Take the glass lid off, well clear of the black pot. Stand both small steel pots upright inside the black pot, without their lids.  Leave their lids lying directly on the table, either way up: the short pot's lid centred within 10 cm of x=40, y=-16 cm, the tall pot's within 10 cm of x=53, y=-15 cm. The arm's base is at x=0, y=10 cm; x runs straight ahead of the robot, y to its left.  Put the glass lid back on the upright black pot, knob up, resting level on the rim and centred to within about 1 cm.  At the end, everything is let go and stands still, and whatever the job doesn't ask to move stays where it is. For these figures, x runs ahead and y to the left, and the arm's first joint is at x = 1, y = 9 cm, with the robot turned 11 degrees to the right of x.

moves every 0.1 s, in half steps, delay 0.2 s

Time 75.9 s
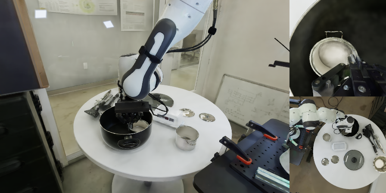C527 R485618392500600499401499488004e558470355

R490516507
R490510510
R490506510
R491504509
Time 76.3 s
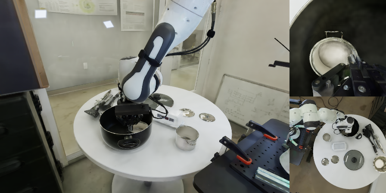C527 R485620391499600499401499488004e557472355

R492504506
R492504506
R493504505
R496502505
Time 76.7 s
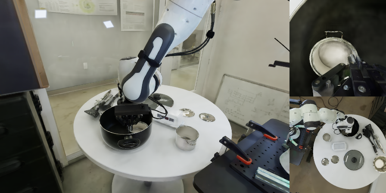C527 R484621392499600499401499488004e556473355

hold
hold
hold
R503500498
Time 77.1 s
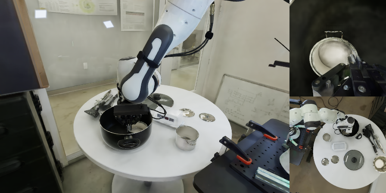C527 R483621393499600500401499487004e556473355

R504500499
R504500499
hold
hold
